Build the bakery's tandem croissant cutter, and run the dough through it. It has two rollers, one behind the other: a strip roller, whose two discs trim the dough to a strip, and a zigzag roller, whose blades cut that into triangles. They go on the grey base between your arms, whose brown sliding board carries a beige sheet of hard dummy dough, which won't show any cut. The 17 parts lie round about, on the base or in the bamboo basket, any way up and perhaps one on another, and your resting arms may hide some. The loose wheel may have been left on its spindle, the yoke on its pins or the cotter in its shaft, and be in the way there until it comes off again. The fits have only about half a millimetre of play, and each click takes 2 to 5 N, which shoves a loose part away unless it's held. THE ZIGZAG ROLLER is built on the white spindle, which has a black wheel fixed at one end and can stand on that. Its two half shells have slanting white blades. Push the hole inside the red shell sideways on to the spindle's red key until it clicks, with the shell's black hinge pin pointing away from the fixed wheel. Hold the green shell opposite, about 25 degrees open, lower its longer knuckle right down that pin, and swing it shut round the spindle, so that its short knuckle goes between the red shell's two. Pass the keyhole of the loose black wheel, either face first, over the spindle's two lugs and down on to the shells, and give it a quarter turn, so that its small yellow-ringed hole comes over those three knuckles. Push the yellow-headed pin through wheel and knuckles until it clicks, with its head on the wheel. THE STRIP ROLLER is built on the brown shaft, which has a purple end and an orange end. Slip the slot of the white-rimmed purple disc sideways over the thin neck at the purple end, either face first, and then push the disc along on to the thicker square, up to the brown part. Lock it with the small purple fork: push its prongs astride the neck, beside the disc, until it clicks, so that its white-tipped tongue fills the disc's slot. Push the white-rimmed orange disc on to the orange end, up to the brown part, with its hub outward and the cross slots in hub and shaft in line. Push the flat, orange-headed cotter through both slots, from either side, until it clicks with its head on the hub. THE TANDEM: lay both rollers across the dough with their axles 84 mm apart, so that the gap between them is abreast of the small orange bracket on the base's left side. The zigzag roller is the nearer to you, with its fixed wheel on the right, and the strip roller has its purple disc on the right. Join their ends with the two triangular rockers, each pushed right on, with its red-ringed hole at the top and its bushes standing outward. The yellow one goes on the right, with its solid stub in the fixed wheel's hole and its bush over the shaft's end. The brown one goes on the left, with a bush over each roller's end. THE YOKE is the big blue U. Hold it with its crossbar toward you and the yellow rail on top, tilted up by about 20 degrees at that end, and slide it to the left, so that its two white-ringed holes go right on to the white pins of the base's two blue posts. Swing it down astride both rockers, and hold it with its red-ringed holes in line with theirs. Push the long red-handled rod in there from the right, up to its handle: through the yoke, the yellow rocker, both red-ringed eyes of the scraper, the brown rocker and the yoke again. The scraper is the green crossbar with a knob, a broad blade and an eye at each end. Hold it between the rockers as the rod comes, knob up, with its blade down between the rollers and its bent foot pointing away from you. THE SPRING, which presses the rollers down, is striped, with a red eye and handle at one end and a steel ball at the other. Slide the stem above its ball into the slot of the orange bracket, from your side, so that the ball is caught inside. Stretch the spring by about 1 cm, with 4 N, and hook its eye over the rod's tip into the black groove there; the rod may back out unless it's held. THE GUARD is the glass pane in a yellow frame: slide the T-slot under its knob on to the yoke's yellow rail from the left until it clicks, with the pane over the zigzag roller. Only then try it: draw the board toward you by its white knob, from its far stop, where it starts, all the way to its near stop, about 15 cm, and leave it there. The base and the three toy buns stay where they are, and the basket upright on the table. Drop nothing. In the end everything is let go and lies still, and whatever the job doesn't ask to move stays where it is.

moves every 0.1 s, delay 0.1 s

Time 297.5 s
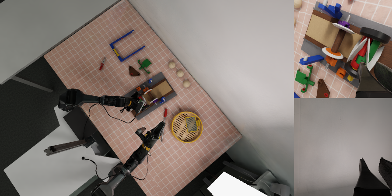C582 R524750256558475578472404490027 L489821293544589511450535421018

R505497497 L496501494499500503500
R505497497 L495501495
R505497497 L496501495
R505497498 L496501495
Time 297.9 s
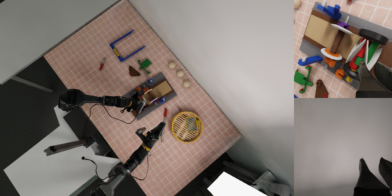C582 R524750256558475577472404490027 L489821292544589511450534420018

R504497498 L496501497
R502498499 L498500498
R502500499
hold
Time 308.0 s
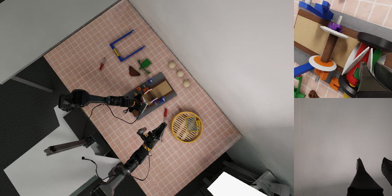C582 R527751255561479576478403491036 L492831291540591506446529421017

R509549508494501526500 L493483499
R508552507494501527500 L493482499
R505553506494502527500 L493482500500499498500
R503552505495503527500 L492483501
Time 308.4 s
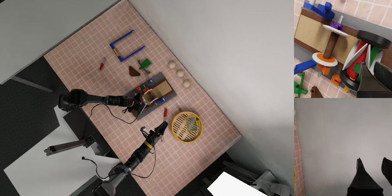C582 R529765257565500576503400497036 L491827291540591506446529421017

R500552503494503526500 L492483505500498499500
R499553501494504526500 L491484508500497499500
R496553499494505526500 L490484514499496498500
R494554498493505526500 L491484518499495497500
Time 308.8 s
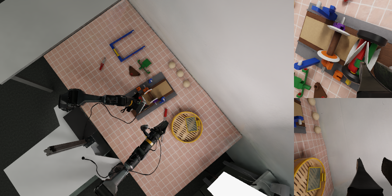C582 R530780258565521573530404501036 L489822292542591507447530421017

R491554496493506526500 L491484521499494497500
R489554494493507527500 L491485520499494497500
R487553492492507526500 L491485519499494496500
R485553491492508526500 L491485519499494496500
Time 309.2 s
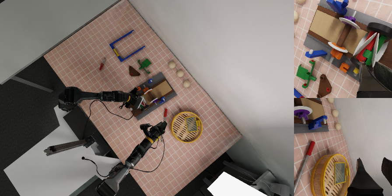C582 R528794257562542567553416504036 L487817299544589509452532418017

R483552489491508526500 L491484519499494496500
R481551487491509525500 L492483519499494495500
R479548485491510525500 L491483519499493495500
R477547484491511524500 L491484519499493495500
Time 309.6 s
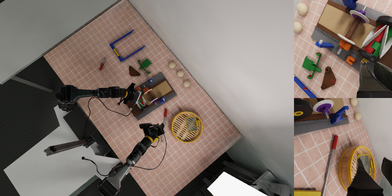C582 R524809254554562557574433504036 L484812306545588512458533415017

R476545482489510523500 L491484518499494494500
R475544481488510523500 L491484518499494494500
R473542478487511522500 L492485517499494494500
R471540478488512522500 L492486515499494495500
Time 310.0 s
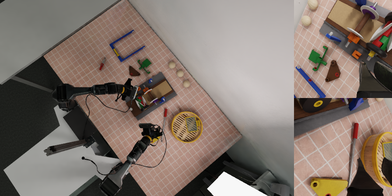C582 R518821249543579544588452500036 L481808312548587515465534413017

R470536477488512521500 L492487513499495495500
R471533476487511520500 L493489511499496496500
R476525481490508515500 L496491507499497496500
R478521483491508513500 L497493505499497496500
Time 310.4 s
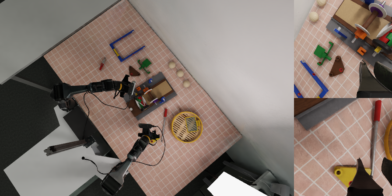C582 R511830243531590530595470493036 L478805317549585517471535411017

R479518484492507512500 L497494504499498497500
R479517484491506511500 L497494503499498497500
R481516485492505510500 L498494502499498497500
R484513488493504508500 L498495502500499497500
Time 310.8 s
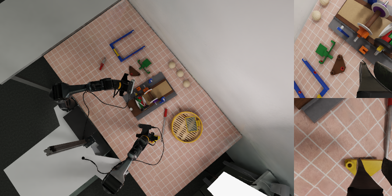C582 R507834239524595521597478487036 L477804318550585517473535410017

R485511489494503507500 L498496501499499497500
R485510490494503507500 L499496501499499497500
R486510489494503507500 L499495502500499497500
R486510489494503507500 L499495502500499497500
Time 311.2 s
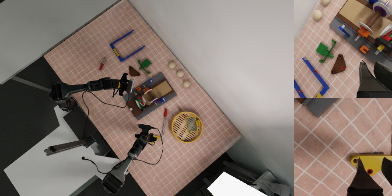C582 R505836237520597516597483484036 L477803319550585518474534410017

R486509490495503507500 L499495502500499497500
R487508492496502506500 L499496501
R489506493496501504500 L499496500
R491506494497500503500 L500496500
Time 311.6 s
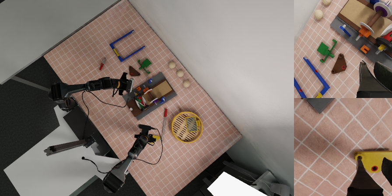C582 R503837236517598513597486481036 L476803320551584518474535410017

R491506494497500503500 L500496500
R492505494497500503500 L500497500
R492505495497500503500
R494504495498500503500
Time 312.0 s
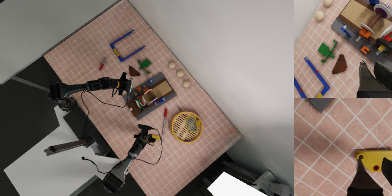C582 R502838235516598513597486481036 L476802320552583518475535410017

R496503497
R497502498
hold
hold
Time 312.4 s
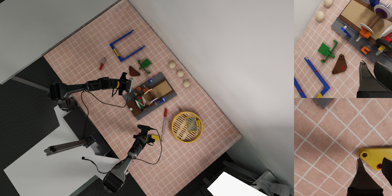C582 R501839234514598511597488480036 L476802320553583518475535410017

hold
hold
R502508501500499499500
R503514502
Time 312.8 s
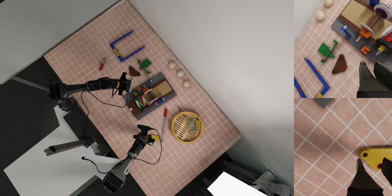C582 R501839234514598511597489481036 L476802320553583518475535410017

R504516503
R505513505
R506511505
R506509505
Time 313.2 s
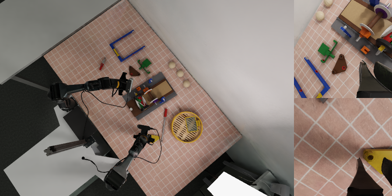C582 R500844234512599510598489481036 L476802320553583518475535410017

R506509505
R505507504
R505506504
R505507504
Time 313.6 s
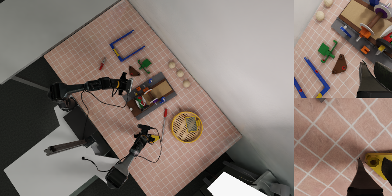C582 R501847235512599510598490481036 L476802320553583518475535410017

R505506504
R505503503
R505501502
R505499502
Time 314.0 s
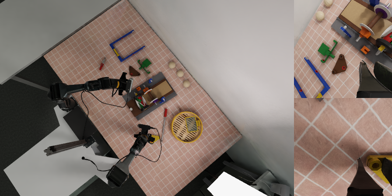C582 R501849235512599510598490482036 L476802320553583518475535410017

R504499502
R505499502
R504500502
R503500501
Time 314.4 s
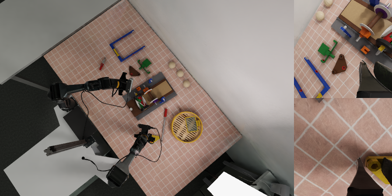C582 R502849235513599511598489482036 L476802320553583518475535410017

hold
hold
hold
hold
R500500500500500500465
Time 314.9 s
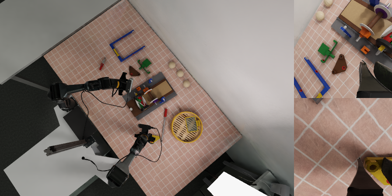C582 R502849236514598511598488482036 L476802320553583518475535410017

R500500500500500500465
R500500500500500500480
R500500500500500500482
R500500500500500500482
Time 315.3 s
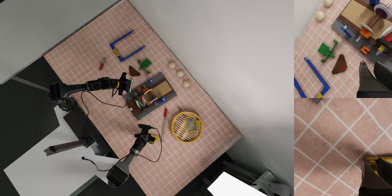C582 R502849236514598511598488482019 L476802320553583518475535410017

R500500500500500500482
R500494500
R500488500
R500478500
R500470501
R500476501
R499485501
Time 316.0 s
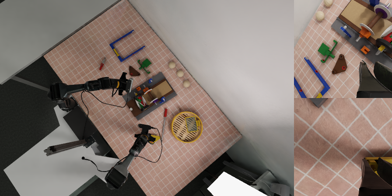C582 R502844235515598511597487482019 L476802320553583518475535410017

R499492501
R499493502
R500493502
R500493502
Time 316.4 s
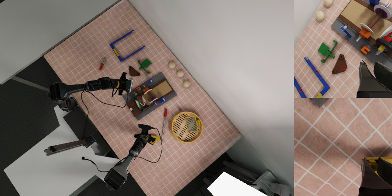C582 R502843235514598510597488481019 L476802320553583518475535410017

R500495502
R499497501
hold
hold
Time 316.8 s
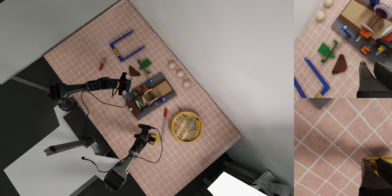C582 R502841235515598511598488482019 L476802320553583518475535410017

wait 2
R503491506502497496490 L500502493496500500507
R505483511505493492490 L501504486493500500507
R507472517507489487490 L501506476488501501500
R508466521509486484490 L501507470485501501500
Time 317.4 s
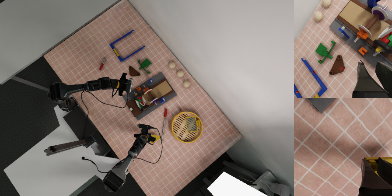C582 R503838237518597514597485484019 L477802318553583515476531408023

R507463523510484482490 L500507465483502502500
R504463523510483481490 L499508462482503502500
R500466521508482481490 L498508460482504503500
R497469519507481481490 L498507459482504503500
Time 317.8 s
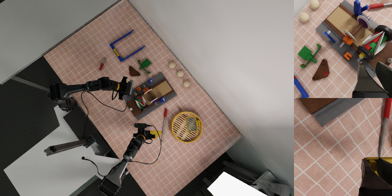C582 R504826243531591528595468497019 L477803308554584499477514404023

R493474516506481482490 L498505459482504502500
R489478514505480483490 L499504459482505502500
R486482513504479483490 L498502459482505502500
R483485512503479483490 L498499459482505502500
